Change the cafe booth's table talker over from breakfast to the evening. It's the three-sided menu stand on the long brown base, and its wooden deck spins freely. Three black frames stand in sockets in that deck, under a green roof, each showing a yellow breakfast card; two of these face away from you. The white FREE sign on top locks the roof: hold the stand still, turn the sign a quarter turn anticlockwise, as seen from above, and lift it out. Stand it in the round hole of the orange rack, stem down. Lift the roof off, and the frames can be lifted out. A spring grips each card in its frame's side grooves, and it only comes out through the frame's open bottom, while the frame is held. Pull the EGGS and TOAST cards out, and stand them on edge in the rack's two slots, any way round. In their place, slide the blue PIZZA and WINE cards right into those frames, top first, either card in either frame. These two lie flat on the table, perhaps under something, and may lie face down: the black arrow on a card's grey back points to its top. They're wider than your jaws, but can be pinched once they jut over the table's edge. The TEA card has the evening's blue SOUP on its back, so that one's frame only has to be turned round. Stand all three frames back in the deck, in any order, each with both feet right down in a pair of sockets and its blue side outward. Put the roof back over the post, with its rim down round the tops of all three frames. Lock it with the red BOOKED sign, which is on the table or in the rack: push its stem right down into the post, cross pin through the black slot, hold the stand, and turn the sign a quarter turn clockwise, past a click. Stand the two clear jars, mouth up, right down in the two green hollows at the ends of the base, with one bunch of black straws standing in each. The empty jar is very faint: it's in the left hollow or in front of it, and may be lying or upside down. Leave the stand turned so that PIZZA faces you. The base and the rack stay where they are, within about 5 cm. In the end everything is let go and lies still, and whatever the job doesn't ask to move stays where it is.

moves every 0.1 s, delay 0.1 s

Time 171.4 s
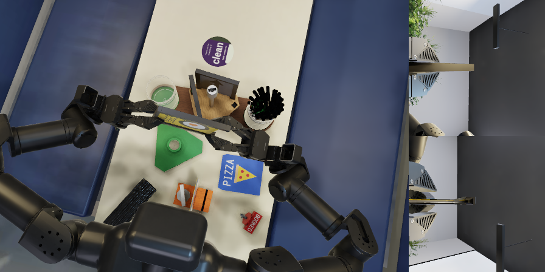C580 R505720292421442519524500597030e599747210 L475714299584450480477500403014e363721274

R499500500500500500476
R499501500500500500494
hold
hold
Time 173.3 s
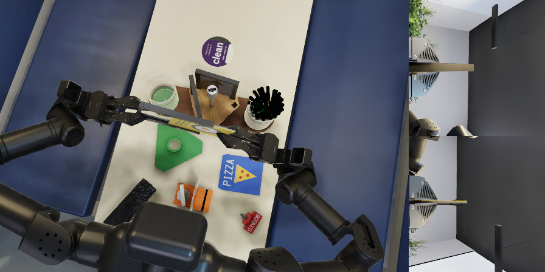C580 R514722289421442519523499597004e601744206 L463710301584450479476499403014e356720265

R513503499 L485495506
R511503499 L487495506
R512502498 L486495505
R513503499 L485495506
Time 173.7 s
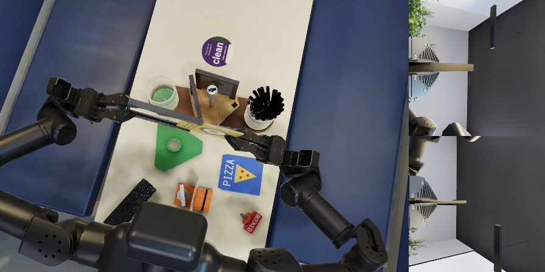C580 R518723288421442519523499597004e602742204 L458709303584450479476499403014e354720261

R509502499 L490496504
R508501499 L491496504
R507501499 L492496503
R507501500e500502496 L492497504
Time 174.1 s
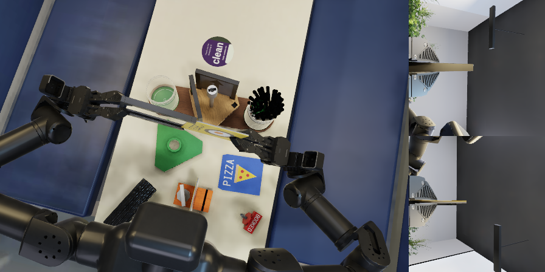C580 R521724287421442519524499597004e603741203 L455708304584450480476499403014e353720259

R506502499e499502496 L493497503
R506502499 L492497503
R505501499 L492497503
R504500499 L494497503
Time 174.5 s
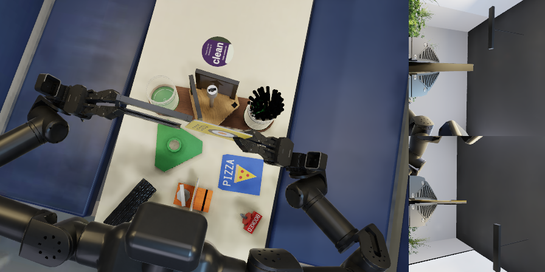C580 R523725287421442519524499597004e603741202 L452707304584450480476499403014e352720258

R503500499 L496497502
L498498501
L498499501
L498499501
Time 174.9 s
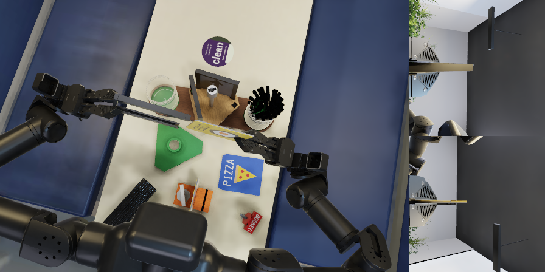C580 R524725287421442519524499597004e603740202 L451707305584450480477500403014e352720257

L498499501
L499499501
L499499501
L499499501
L499499501
L499499501
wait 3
R496499498504496494497
R492499495508493487497
R492496495510492484497
R493495495510492484497
R493495496510492484497
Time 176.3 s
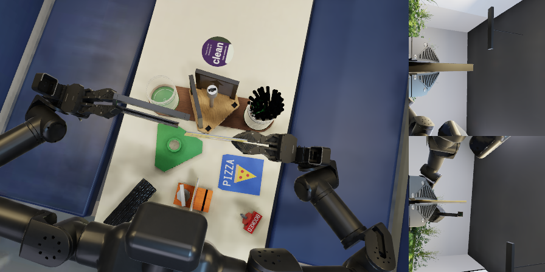C580 R520725284409458503511485598004e605737204 L451707305584450480477500403014e352720257

R493495496510492484497
R493495495510492484497
R493495495510492484497
R494496494510492484497
